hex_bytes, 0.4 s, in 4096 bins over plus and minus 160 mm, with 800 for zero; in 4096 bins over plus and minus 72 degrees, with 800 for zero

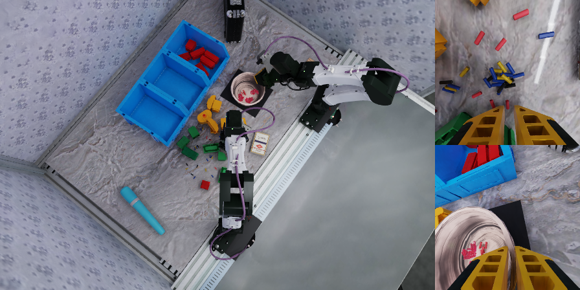R 169 1225 528, -65 72 26, 63 30 72, 6. L 63 1266 239, 0 100 2, 86 1 -51, 10. Camera 1290, 1 98 20, 100 -1 0

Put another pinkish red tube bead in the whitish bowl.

800800800800800800FB77F68028127FC7FB7FEE8B
